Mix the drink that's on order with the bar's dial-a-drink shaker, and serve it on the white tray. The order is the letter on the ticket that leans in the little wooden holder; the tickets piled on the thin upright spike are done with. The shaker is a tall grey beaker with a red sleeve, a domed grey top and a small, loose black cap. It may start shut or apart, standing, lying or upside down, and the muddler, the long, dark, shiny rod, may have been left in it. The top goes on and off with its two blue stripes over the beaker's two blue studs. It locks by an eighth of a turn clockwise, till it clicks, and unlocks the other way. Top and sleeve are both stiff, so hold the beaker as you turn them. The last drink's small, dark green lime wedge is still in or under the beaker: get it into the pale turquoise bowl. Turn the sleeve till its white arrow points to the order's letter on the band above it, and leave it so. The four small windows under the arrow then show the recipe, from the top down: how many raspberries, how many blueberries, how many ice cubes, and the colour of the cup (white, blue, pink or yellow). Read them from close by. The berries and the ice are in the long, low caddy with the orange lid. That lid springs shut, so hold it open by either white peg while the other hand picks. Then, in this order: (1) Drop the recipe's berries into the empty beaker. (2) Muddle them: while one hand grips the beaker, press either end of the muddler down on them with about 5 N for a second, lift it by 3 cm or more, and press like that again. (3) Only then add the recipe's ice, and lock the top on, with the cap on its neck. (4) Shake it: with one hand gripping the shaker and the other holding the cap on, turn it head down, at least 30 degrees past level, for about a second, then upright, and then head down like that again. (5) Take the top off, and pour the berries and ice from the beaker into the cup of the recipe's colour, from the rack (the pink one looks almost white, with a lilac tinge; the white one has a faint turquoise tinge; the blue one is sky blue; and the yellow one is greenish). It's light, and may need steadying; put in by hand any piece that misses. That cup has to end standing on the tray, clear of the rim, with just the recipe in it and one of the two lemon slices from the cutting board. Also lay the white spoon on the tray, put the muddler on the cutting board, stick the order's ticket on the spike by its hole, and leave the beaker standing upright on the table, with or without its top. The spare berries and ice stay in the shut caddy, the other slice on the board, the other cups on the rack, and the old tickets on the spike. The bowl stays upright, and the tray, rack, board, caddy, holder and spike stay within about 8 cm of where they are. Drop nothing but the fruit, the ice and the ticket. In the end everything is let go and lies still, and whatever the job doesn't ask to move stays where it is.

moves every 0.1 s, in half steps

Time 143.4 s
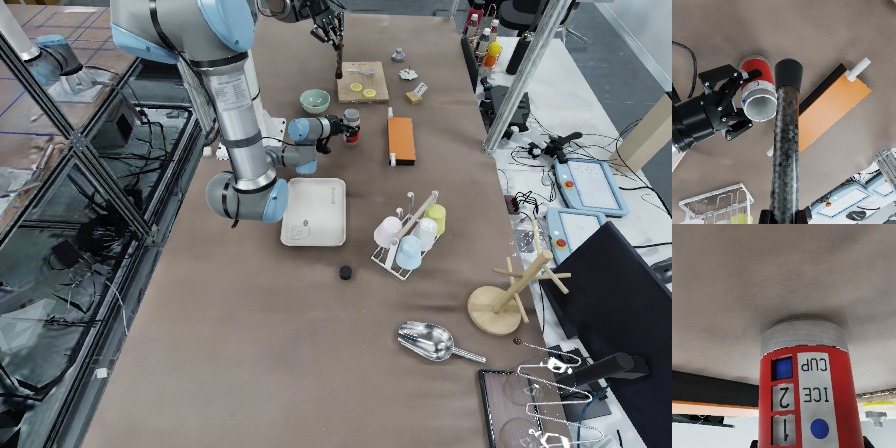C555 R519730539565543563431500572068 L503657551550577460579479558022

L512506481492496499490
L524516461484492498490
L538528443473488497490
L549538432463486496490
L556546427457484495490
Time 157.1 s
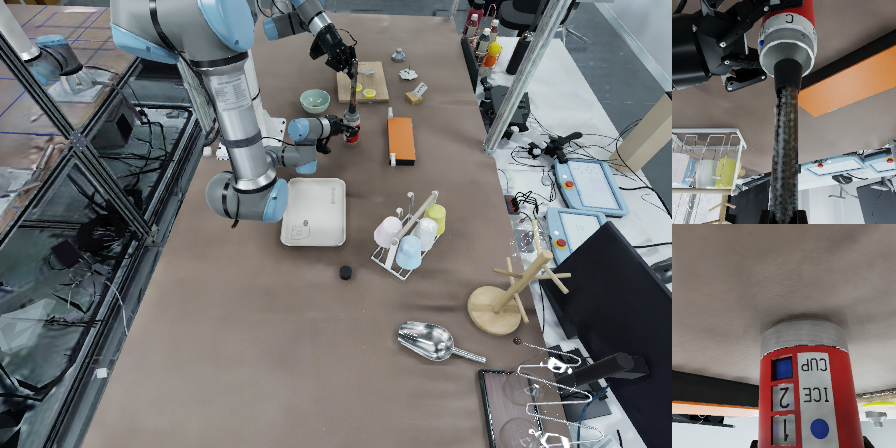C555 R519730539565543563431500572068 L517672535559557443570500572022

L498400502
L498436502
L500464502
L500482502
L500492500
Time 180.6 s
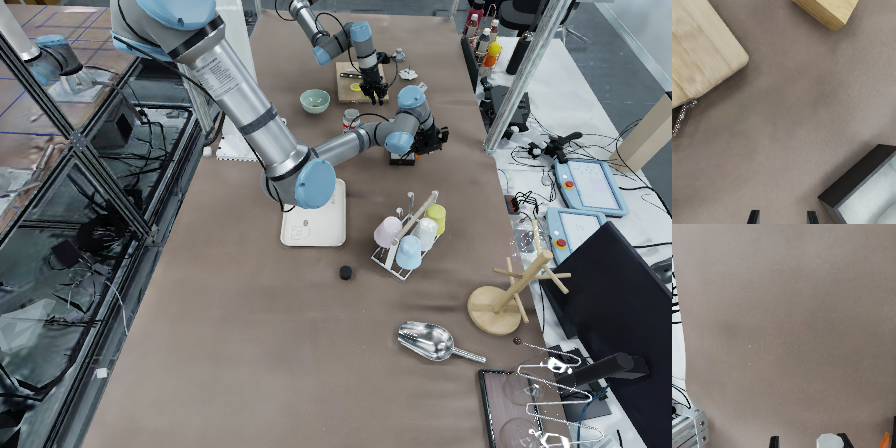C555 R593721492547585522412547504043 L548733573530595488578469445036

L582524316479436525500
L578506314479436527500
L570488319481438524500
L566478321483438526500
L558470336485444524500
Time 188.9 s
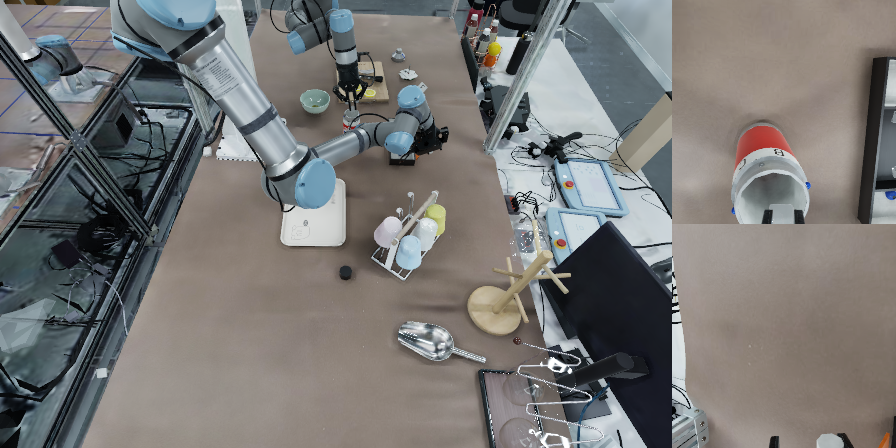C555 R593721492547585522412547504043 L517708535517597485598482495017

L492506503
L496504502
hold
hold
hold
hold
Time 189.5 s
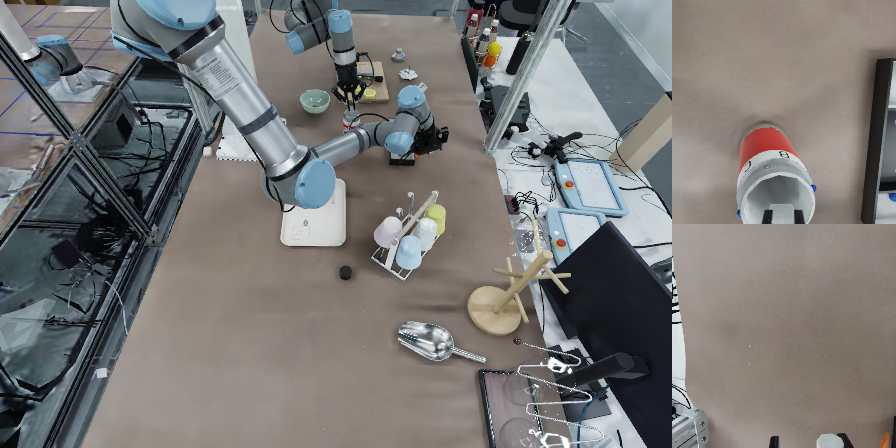C555 R593721492547585522412547504043 L516708536517597485598482495017

L502500500500500500519
L502500500500500500519
L502500500500500500519
L502500500500500500519
L500500500500500500513
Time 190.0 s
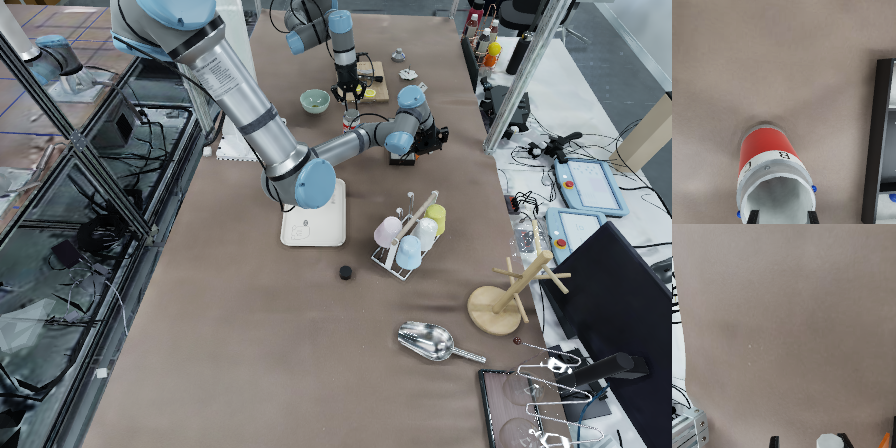C555 R593721492547585522412547504043 L516708536517597485598483495036

hold
hold
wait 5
L500486498
L500472498
L500454500
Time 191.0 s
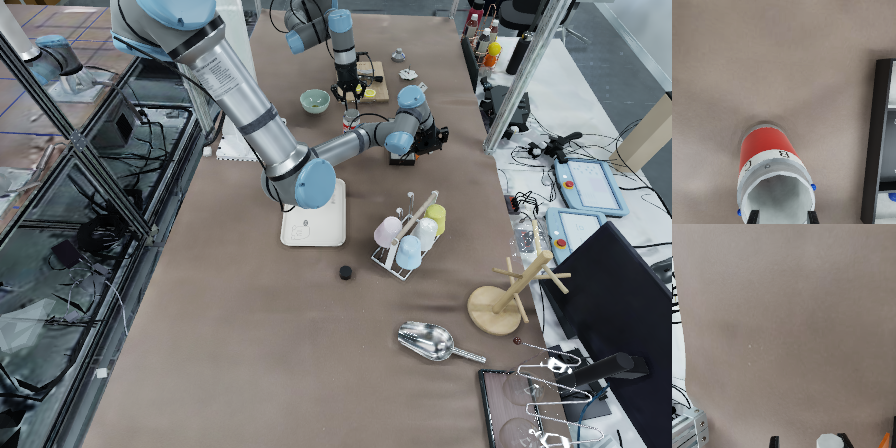C555 R593721492547585522412547504043 L516707536517597485598482495036

L502440500
L502418500
L500400500
L500418500
L500440500
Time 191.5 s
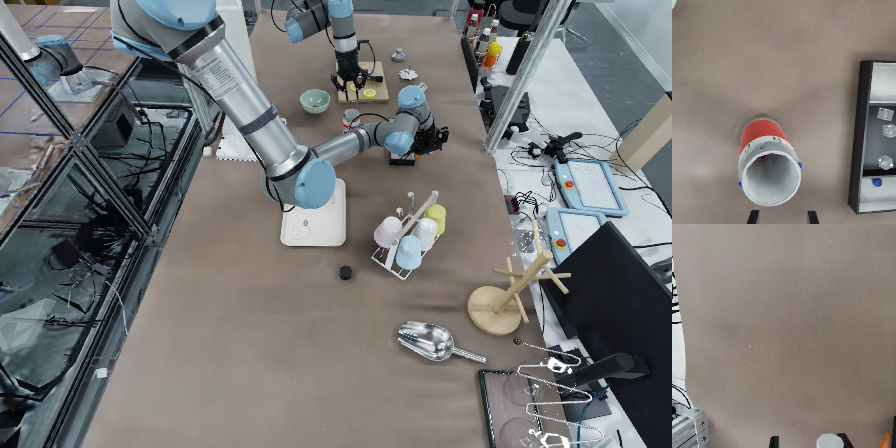C555 R593721492547585522412547504043 L516696536517597485598482495036

L500466500
L500482500
L500492500
L500496500
hold
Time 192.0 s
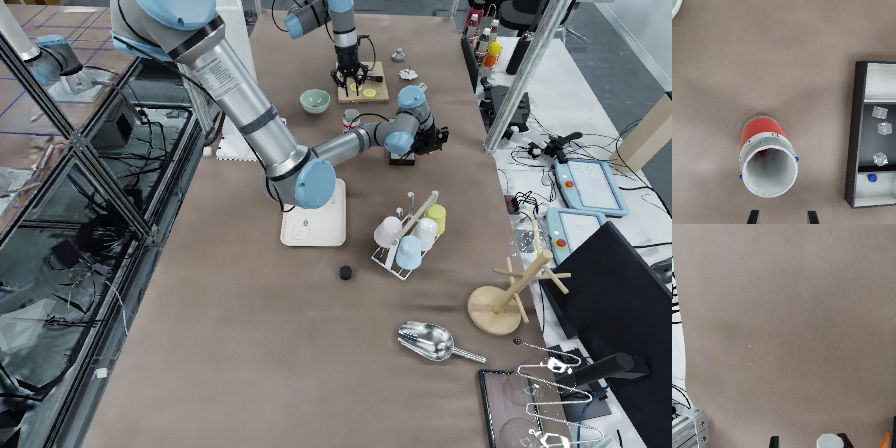C555 R593721492547585522412547504043 L516693536517597485598482495036

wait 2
L512508497
L541532491
L583568487
L631608487
L675642498
L707666519
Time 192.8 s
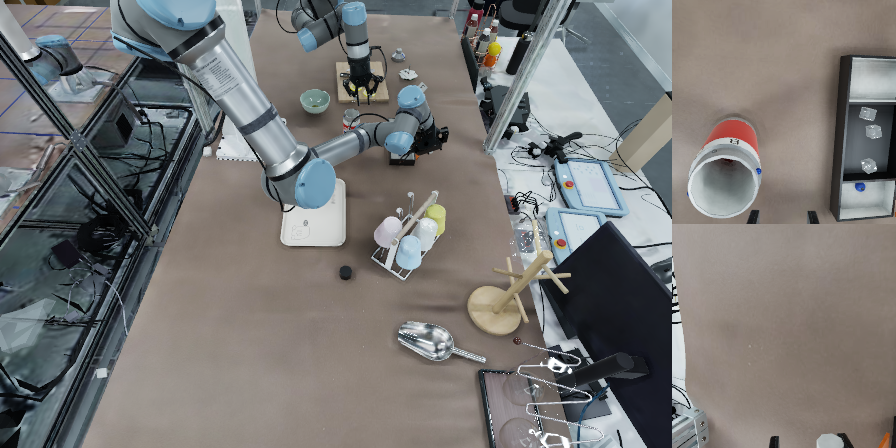C555 R593721492547585522412547504043 L530704534517597485598482495036

L670634523
L674636543
L668628560
L659618569
L632596564
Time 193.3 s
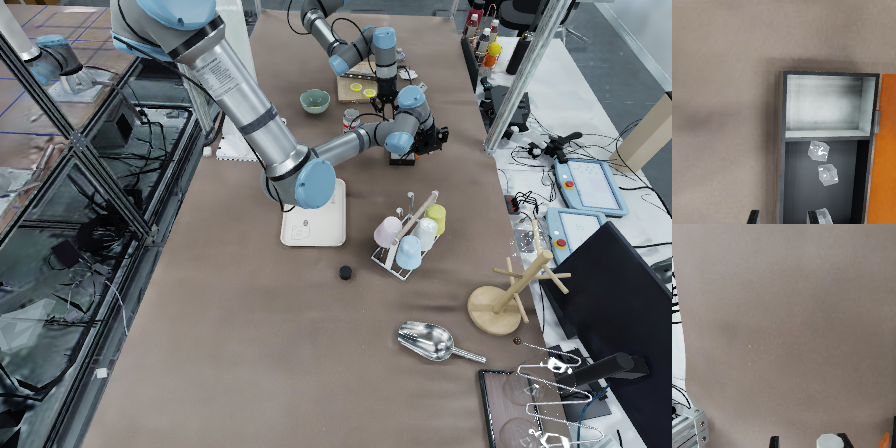C555 R593721492547585522412547504043 L556725540517597485598483495036

L590566548
L554540530
L528520517
L513510509
L506504503
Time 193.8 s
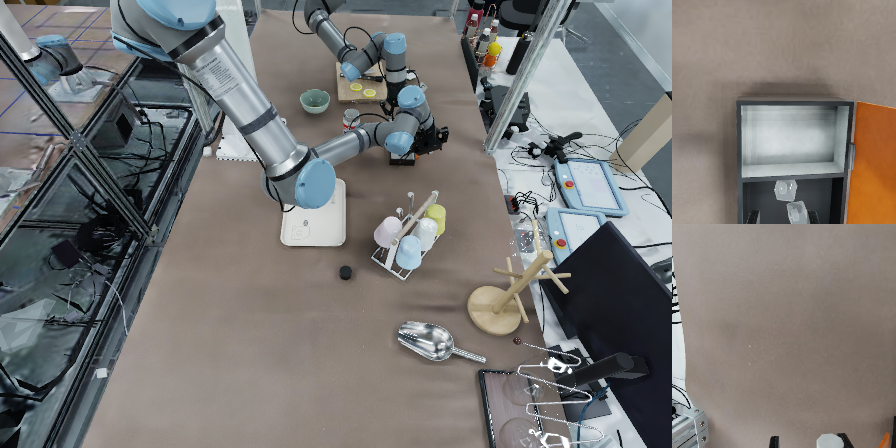C555 R593721492547585522412547504043 L565731545517597485598483495036

L504502502
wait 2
L506520497
L513558488
L518596482
L516606480
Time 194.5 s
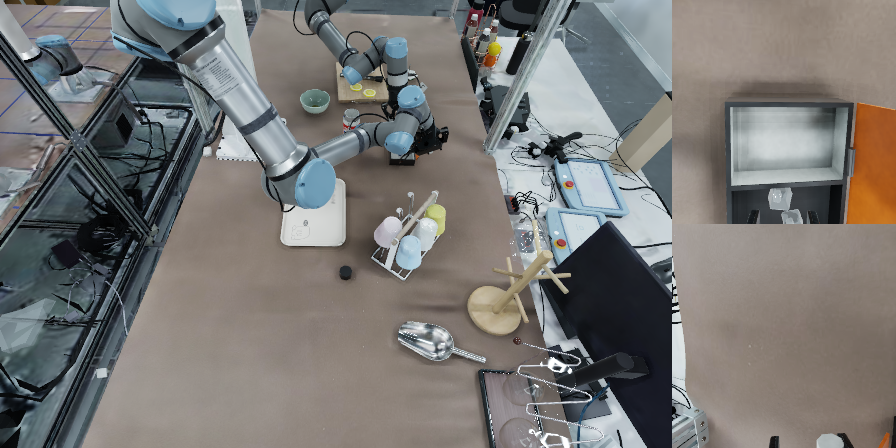C555 R593721492547585522412547504043 L567736544517597485598482495036

L510588485
L505558489
L499534494
L498518496
L496510496
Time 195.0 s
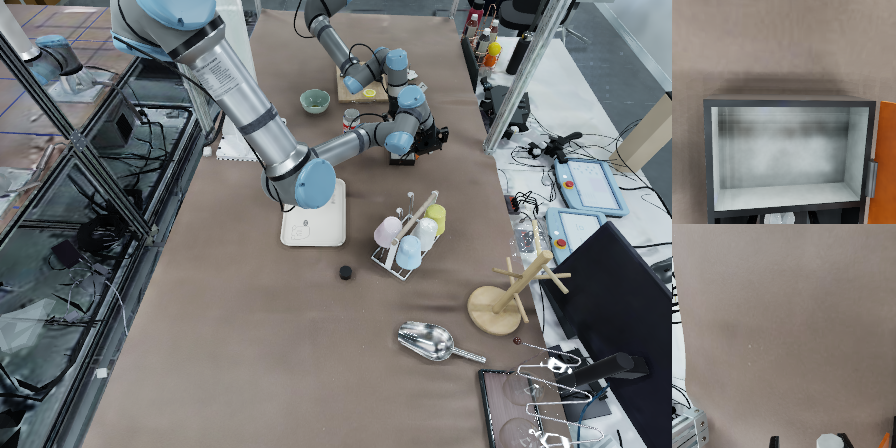C555 R593721492547585522412547504043 L568744543517597485598482495036

L496506498
L496504498
L496504498
L498504498
L498504498
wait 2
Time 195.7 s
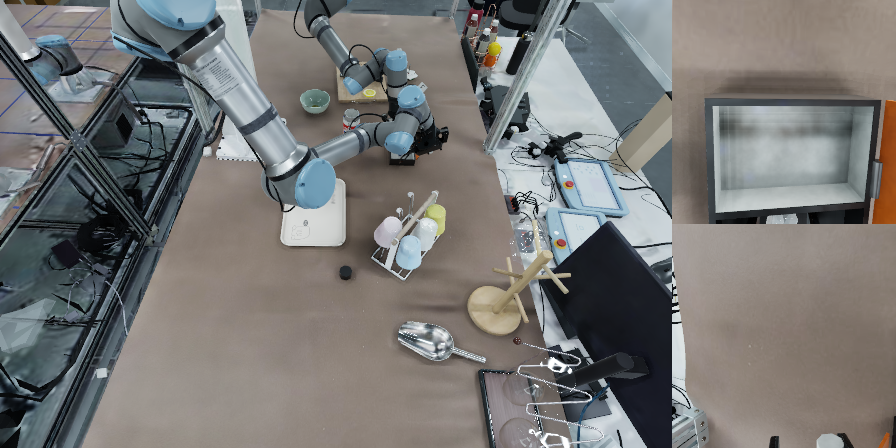C555 R593721492547585522412547504043 L568745543517597485598482495036

hold
hold
L500500500500500500464
L500500500500500500464
L500498500500500500464
hold
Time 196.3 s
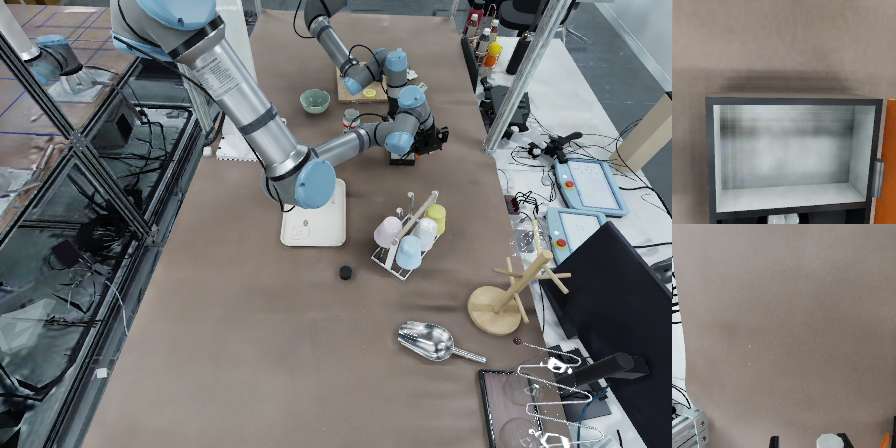C555 R593721492547585522412547504043 L568745542517597485598482495020

L500498500500500500476
L500500502500500500483
L500500502500500500483
L500500502500500500483
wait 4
L497480506
L493460509
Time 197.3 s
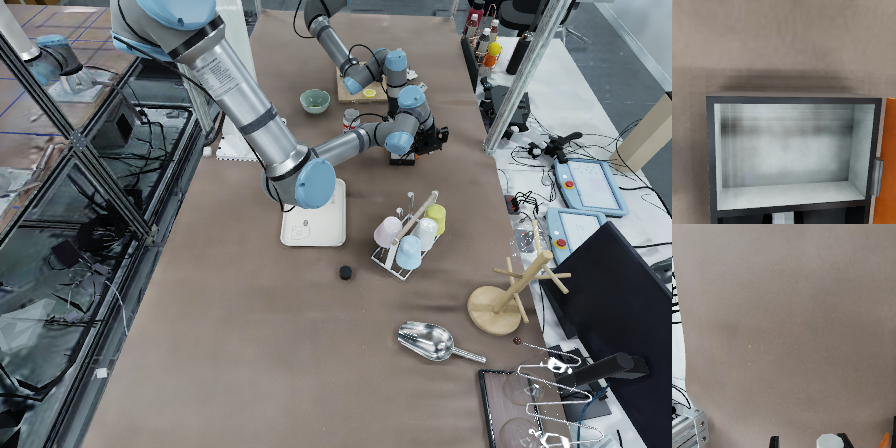C555 R593721492547585522412547504043 L568745542517597485598482495017

L487428513
L486400518
L488386515
L491378511
L497362506
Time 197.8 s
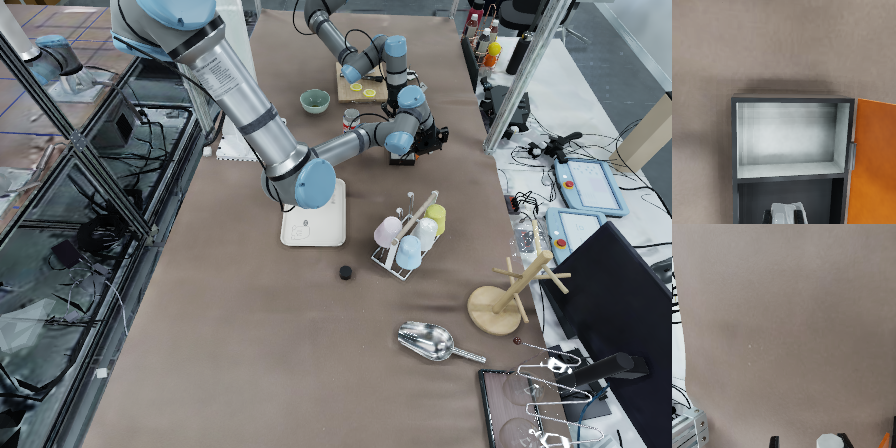C555 R593721492547585522412547504043 L565731544517597485598482495017

L498348504
L500334504
L502326504
L502322502
L502318498
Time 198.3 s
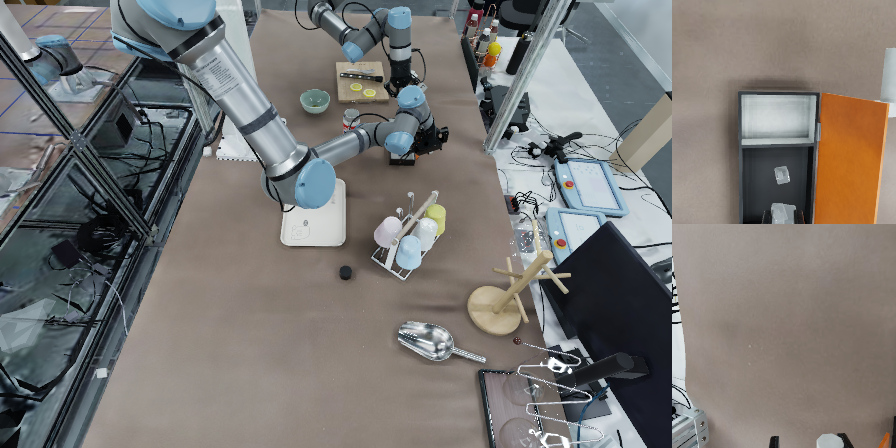C555 R593721492547585522412547504043 L565707545516597485598483495017

L502360498
L502402498
L502442500
L502470500
L502486500
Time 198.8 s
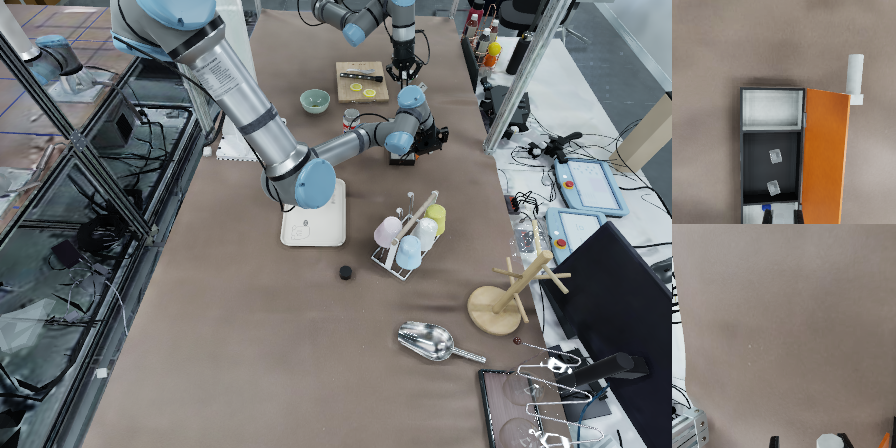C555 R593721492547585522412547504043 L565692545517597485598483495017

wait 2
L502504498
L502506498
L502506498
L500506498
L500506498
L500506498
L500506498
L500506498
L500506498
L500504498
L500504498
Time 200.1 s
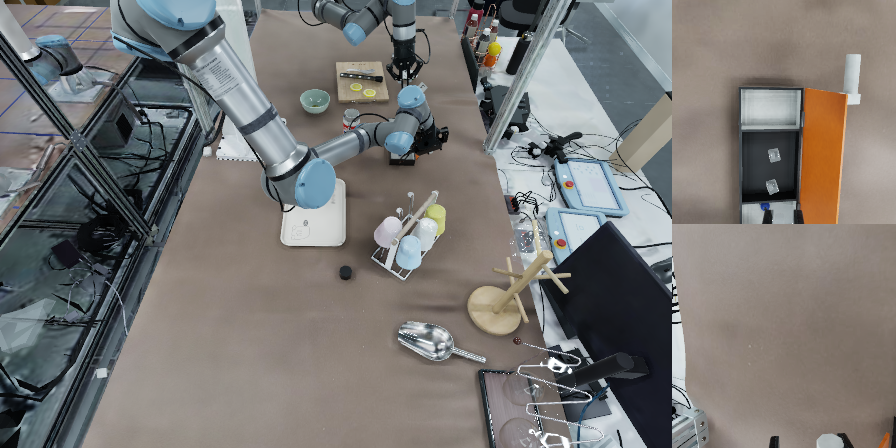C555 R593721492547585522412547504043 L566692545517597485598482495017

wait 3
L469516491
L396548472502500500490
L302584454
L317578462
L258586459
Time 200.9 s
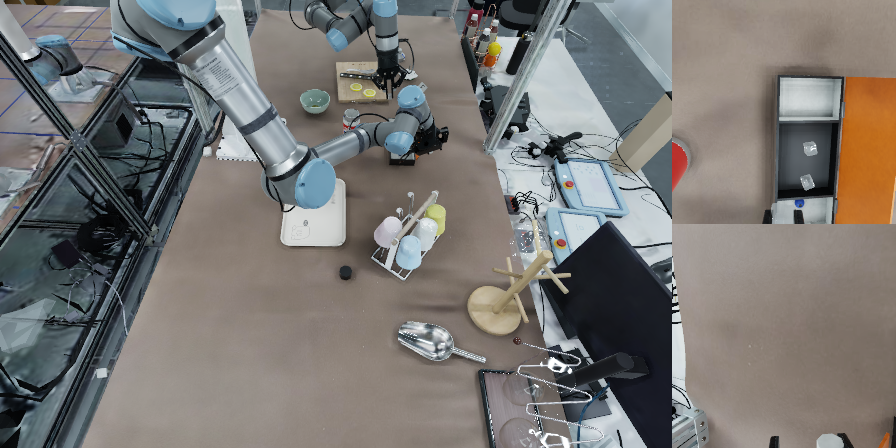C555 R593721492547585522412547504043 L549699540517597485598482495017

L240578465
L290558475
L321542484
L384524493
L429514498
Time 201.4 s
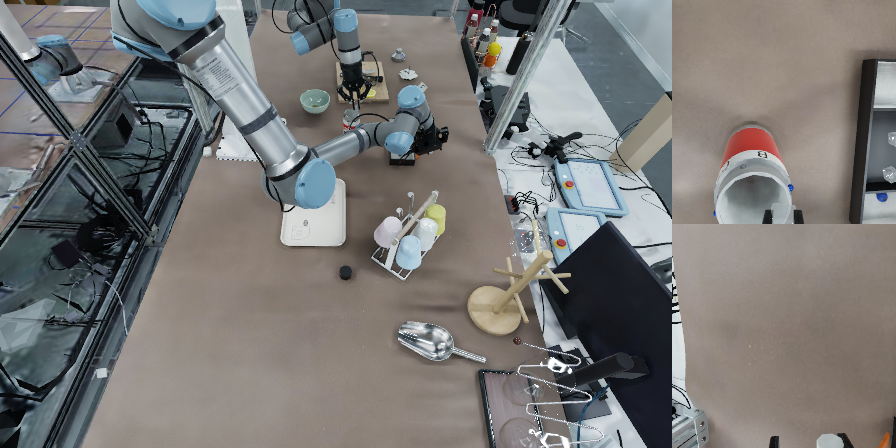C555 R593721492547585522412547504043 L519708535517597485598482495017

L462508502
L482504502
L494502503
hold
L504500504
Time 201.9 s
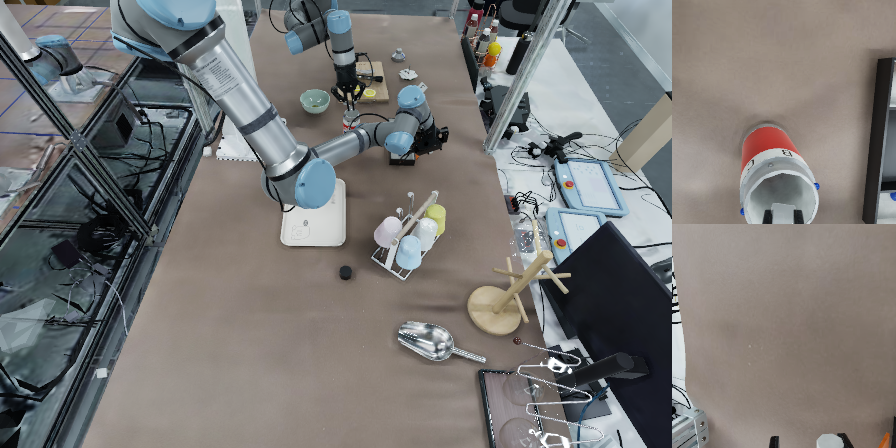C555 R593721492547585522412547504043 L515708535517597485598482495017

L506500503
L506500503
L506500503
L506500503
L506500503
L506500503
L506500501
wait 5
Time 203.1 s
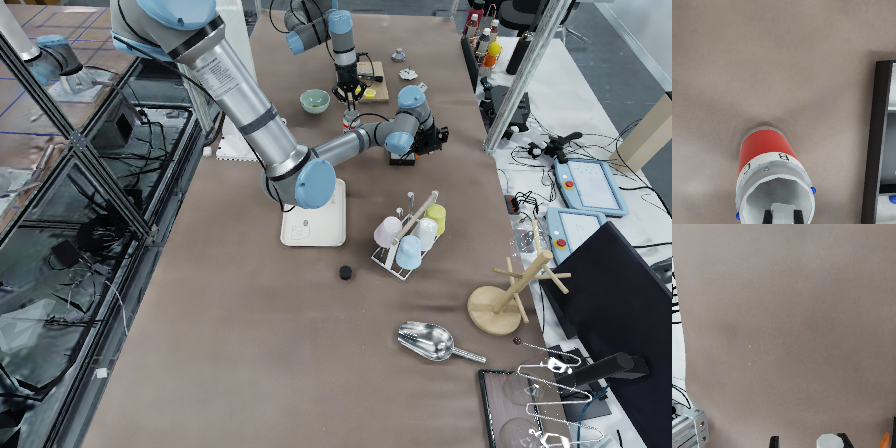C555 R593721492547585522412547504043 L516709536517598486598482495017

L498498498498500500519
L498498498498500500519
L498498498498500500519
L498498500498500500519
L498500502500500500514
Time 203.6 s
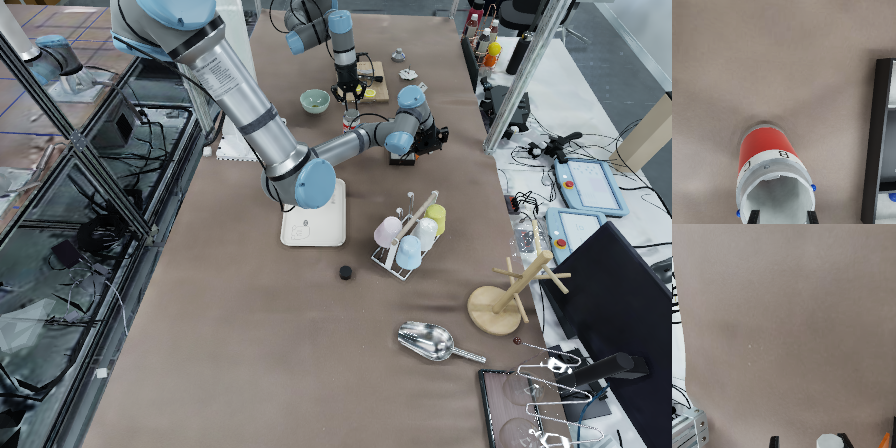C555 R593721492547585522412547504043 L516708536517597485598482495035

hold
hold
hold
hold
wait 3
L500486498
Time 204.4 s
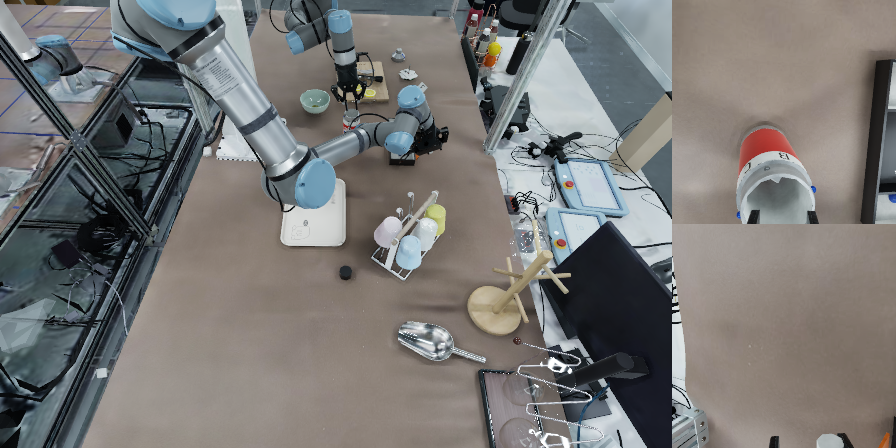C555 R593721492547585522412547504043 L516708536517597485598482495035

L500472498
L500462498500500500526
L502454496498500500526
L502450498498500500540
L502450498498500500540
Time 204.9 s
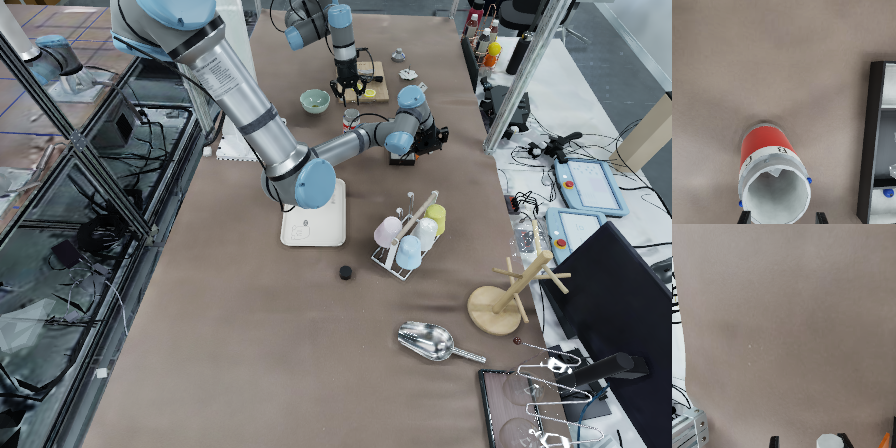C555 R593721492547585522412547504043 L516704536517597485598482495054

L502462498498500500540
L502472498500500500526
L502482496500500500515
L502490496500500500512
L502492496
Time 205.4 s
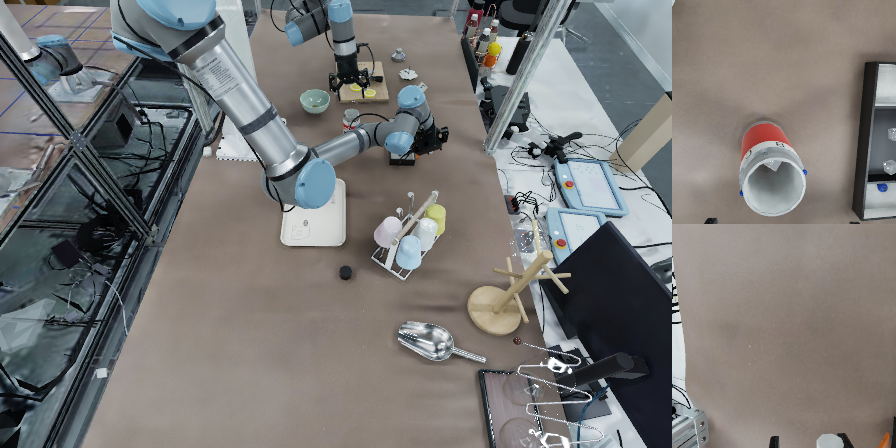C555 R593721492547585522412547504043 L516700536517598485598482495087

L502494498
L502496498
L502496498
L502496498
L502496498
L502496498
L502496498
L502498498
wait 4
R488496501500500498500
R476492503499500494500
R466488504499500492500
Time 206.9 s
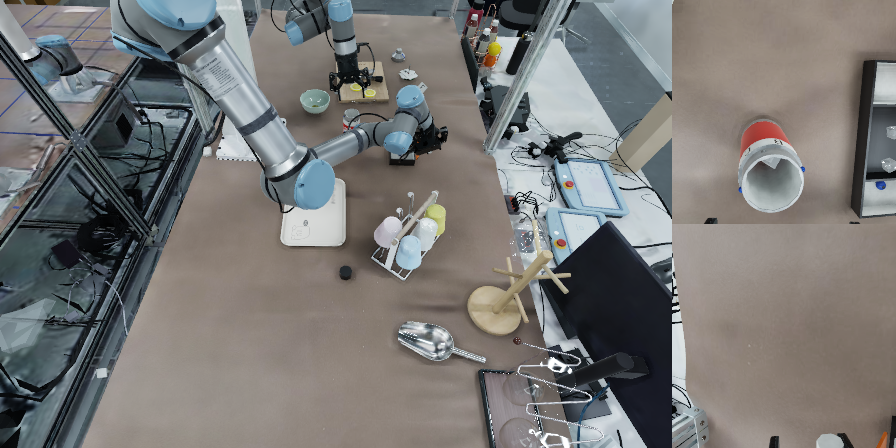C555 R592720492548585522412548504043 L516699536517597485598482495087

R466488504499500492500
R462490502499500492500
R460494503499500490500
R456496503499500490500
R460496503499500490500
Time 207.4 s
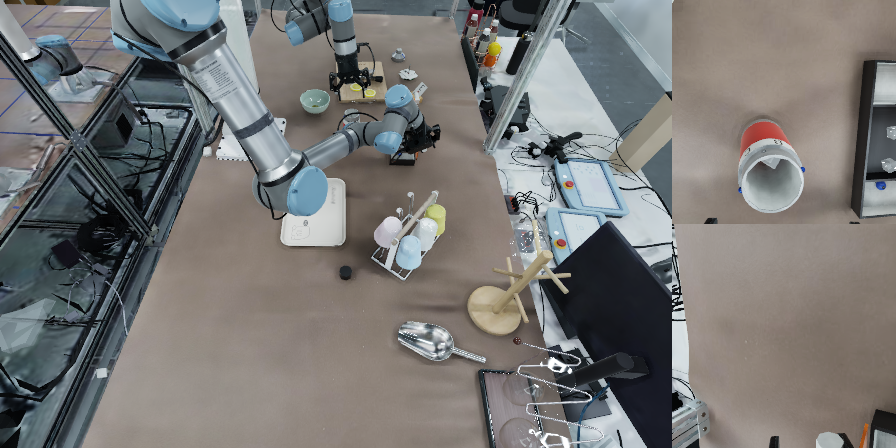C555 R586719493552583522415552504043 L516699536517597485598482495087

R458500503499500490500
R456502503501500490500
R454504501501500488500
R460504503501500490500
R460508503501500490500
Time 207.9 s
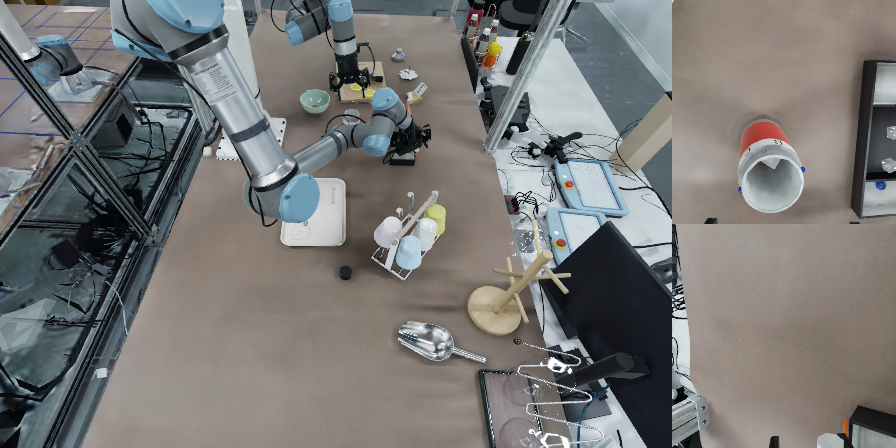C555 R580720493556580521418557504043 L516699536517597485598482495087

R460512503499500490500
R458514503499500488500
R462514502499500490500
R462518502501500490500
R464520502501500490500
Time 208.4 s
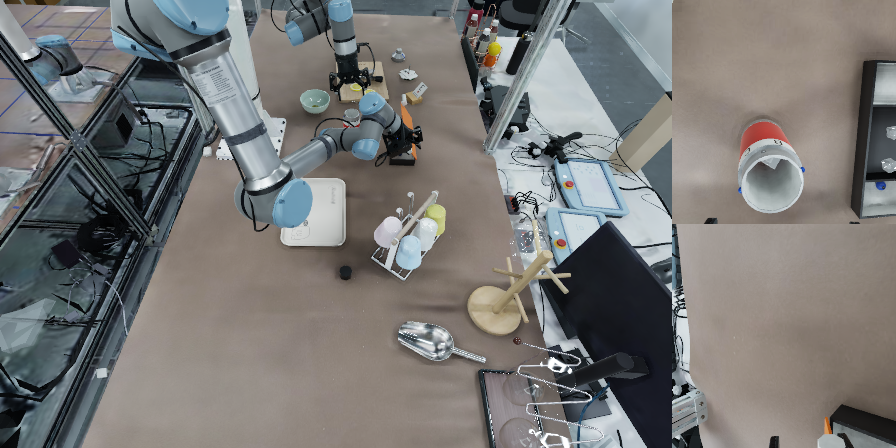C555 R574722493560577521421561503043 L516699536517597485598482495087

R464524504501500488500
R468522504501500490500
R470526503499500490500
R470530503499500490500
R472532503499500488500
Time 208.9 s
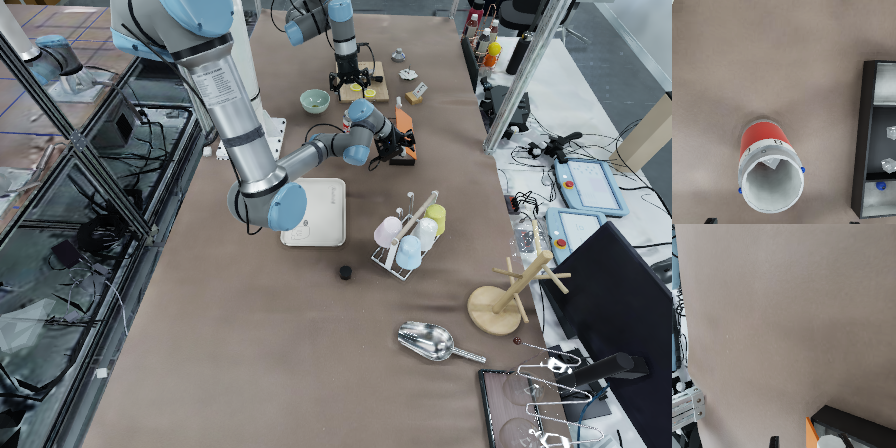C555 R569726494564574521424565503043 L516699536517597485598482495087

R474532503501500490500
R478536502501500490500
R480538500501500490500
R482542500499500490500
R484538500499500490500
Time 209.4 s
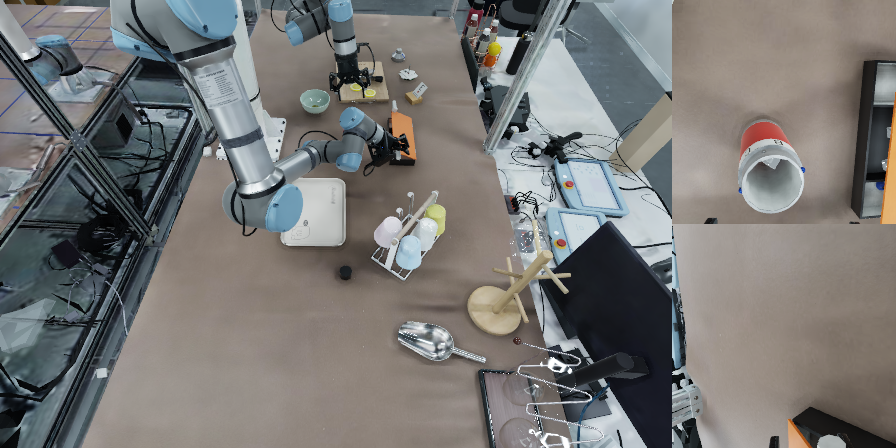C555 R566731494568570521428569503043 L516699536517597485598482495087

R486542502499500490500
R488542501499500490500
R490546501499500488500
R492542501499500490500
R492536501499500492500
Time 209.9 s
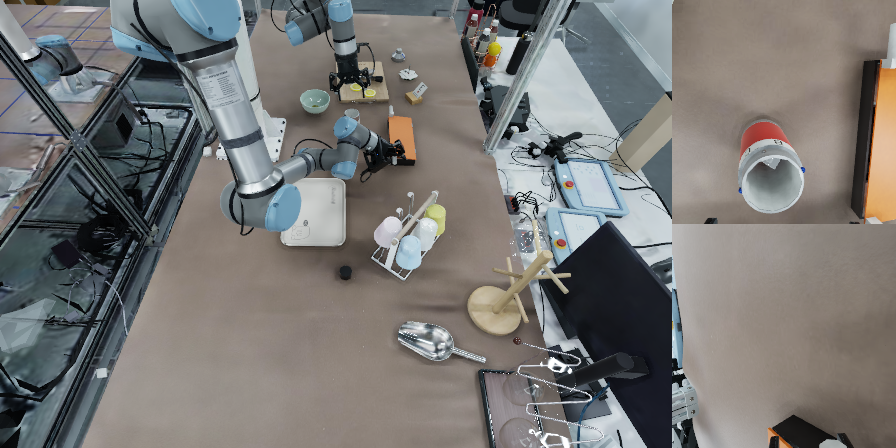C555 R564737494572566521432573503043 L516699536517597485598482495087

R490528503
R474504499
R459480493
R436454483
R417432477
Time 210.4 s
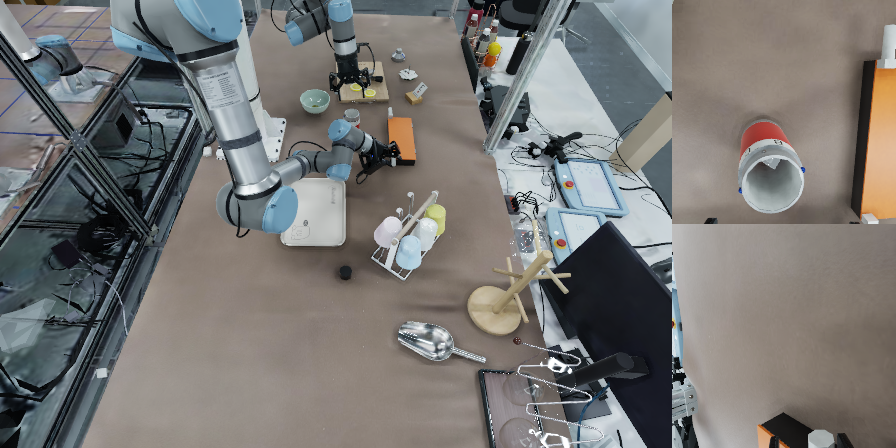C555 R559737494573565521433574503043 L516699536517597485598482495087

R421418475500500500518
R429412476500500500518
R450430482500500500518
R468452487500500500518
R483472492
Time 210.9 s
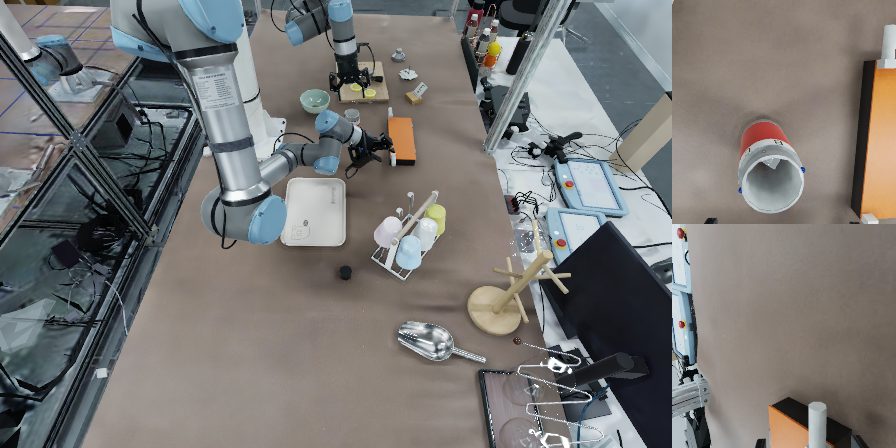C555 R550726490573565521433574503061 L516699536517597485598482495087

R492486497
R496494498
hold
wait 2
R498502482498500502500
R494512432493502511500
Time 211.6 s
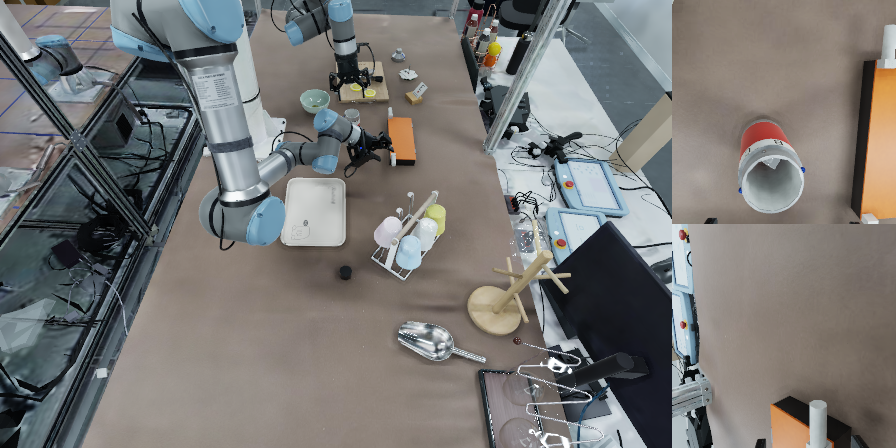C555 R549725490573565520433574503061 L516699536517597485598482495087

R484524359486504522500
R466530274478508537500
R467524300482506532500
R441520245479510543500
R406510203478516553500
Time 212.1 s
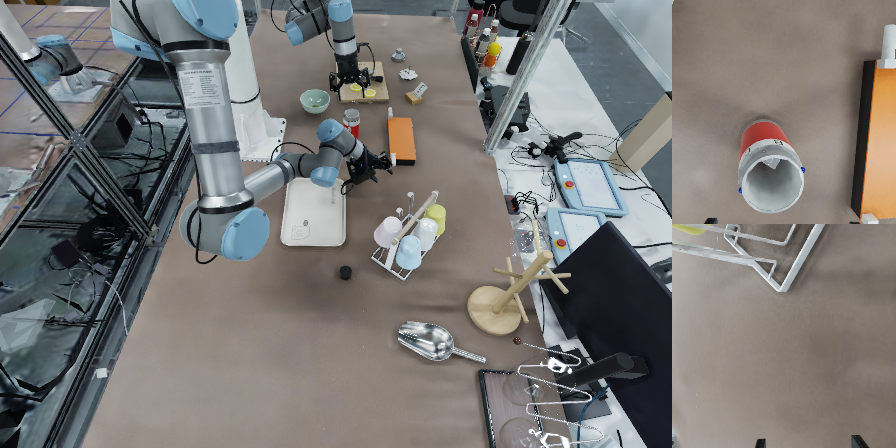C555 R544729462562578512422562498061 L516699536517597485598482495087

R416504254483514544500
R380490222482520552500
R405488299488516540500
R368474275489522546500
R339458271494526551500
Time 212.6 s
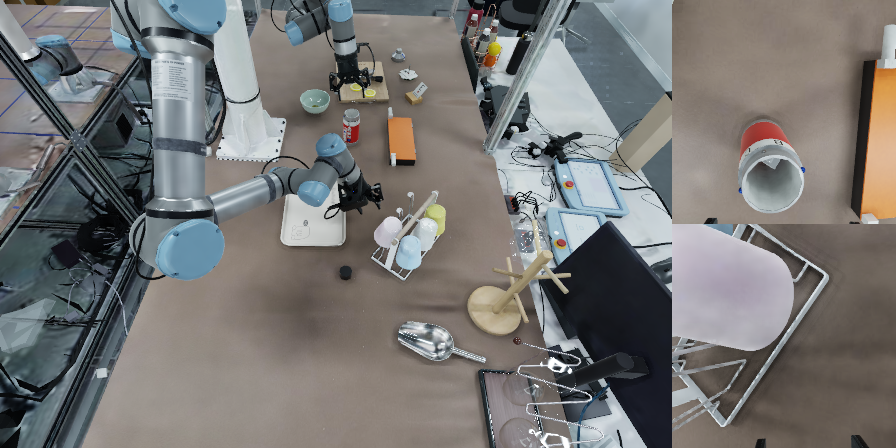C555 R529729424541591500409541502061 L516699536517597485598482495087

R364462316495522541500
R349454326499526542500
R357452355501524540500
R378456385502522532500
R413468421503516524500
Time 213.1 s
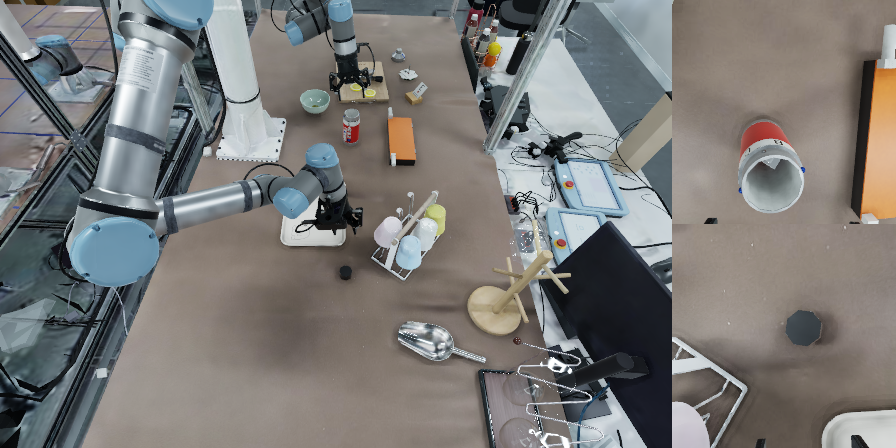C555 R507722399520598495403521513061 L516699536517597485598482495087

R446478454502510514500
R471488477501506508500
R487494487
R493496495
R498498496
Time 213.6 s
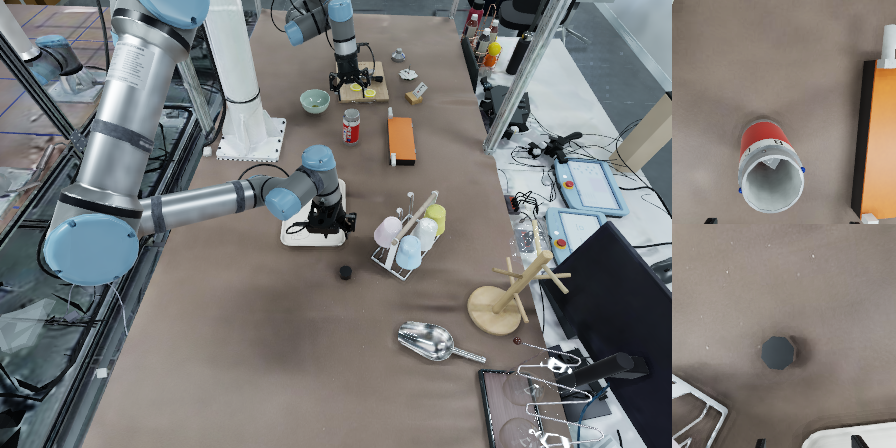C555 R502720394515599495403516517061 L516699536517597485598482495087

hold
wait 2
R509516477501504506500
R528550428506514517500
R547576384511526529500
R555578377514528531500
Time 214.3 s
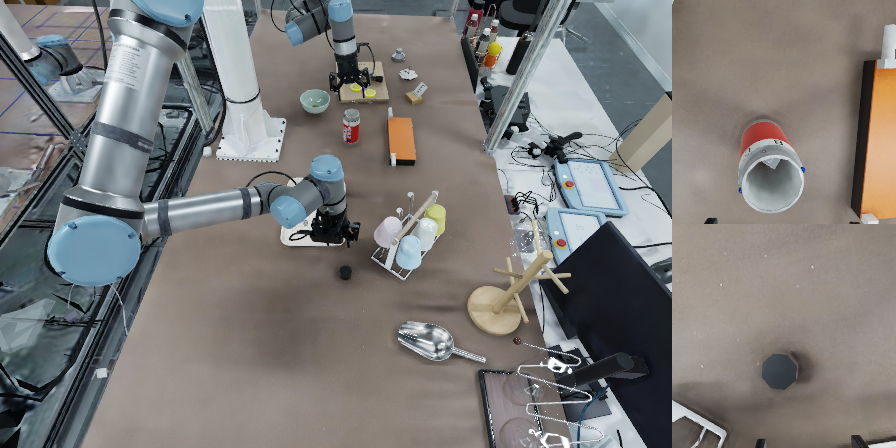C555 R504725387509599496403510522061 L516699536517597485598482495087

R543558403513524525500
R531536436510516517500
R518518466505508509500
R510508483502504504500
R505504493
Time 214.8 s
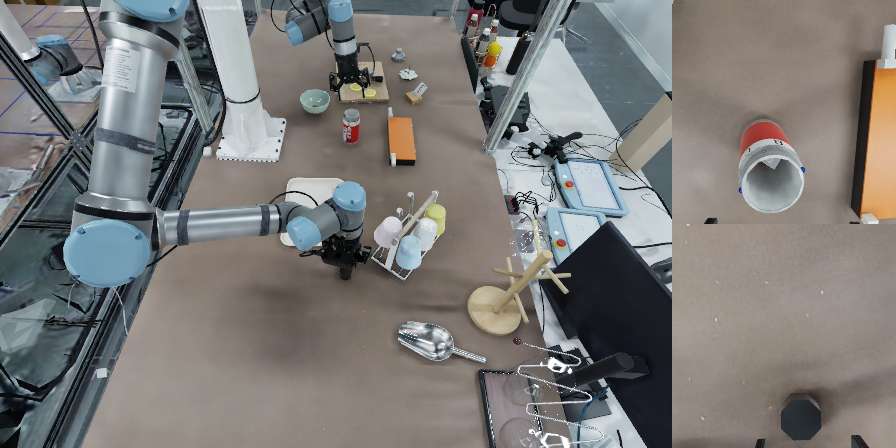C555 R509731377500600500405500530061 L516699536517597485598482495087

R504502498
hold
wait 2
R504532500
R504592502
R500622502
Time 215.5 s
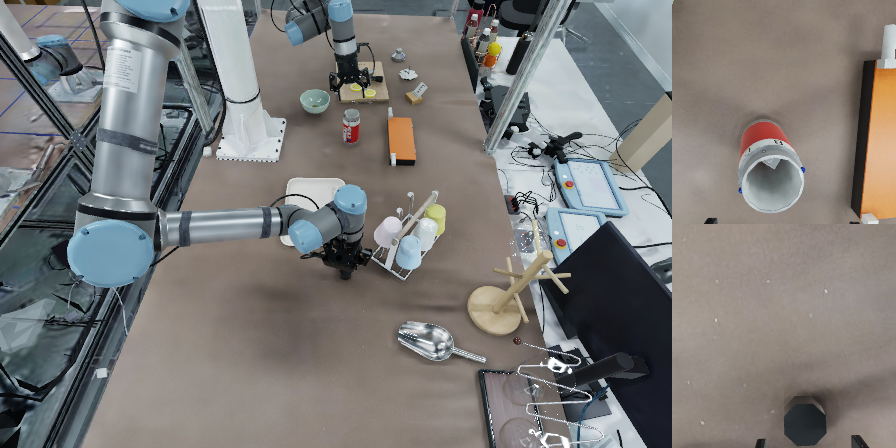C555 R509735377500600500405500530061 L516699536517597485598482495087

R498608502
R496578502
R496546502
R498524502
R498512502
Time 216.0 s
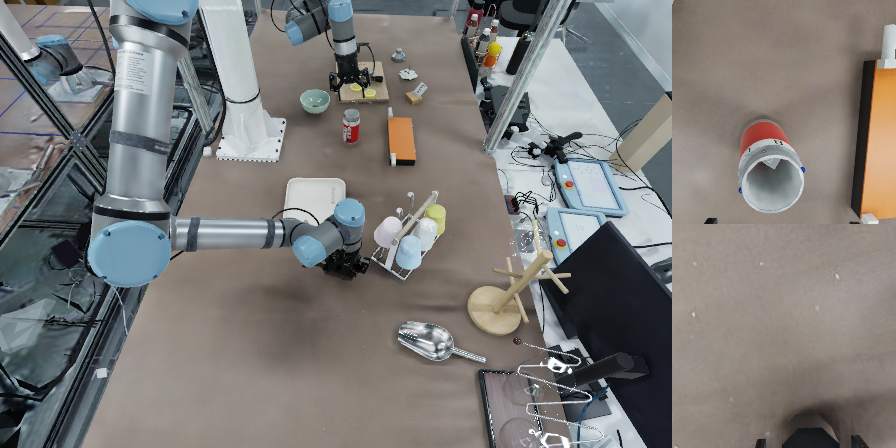C555 R509746377500600500405500530061 L516699536517597485598482495087

R498506500
R498502500
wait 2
R498504500
R500508500
R500508500500500500460
R500508500500500500460
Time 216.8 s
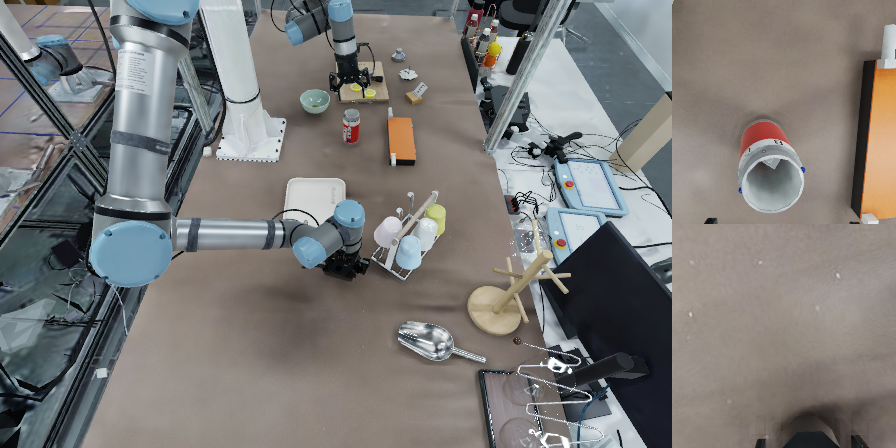C555 R509747377500600500405500530061 L516699536517597485598482495087

R500504502500500500460
hold
R500502502500500500460
R500502502500500500461
R500500502500500500461
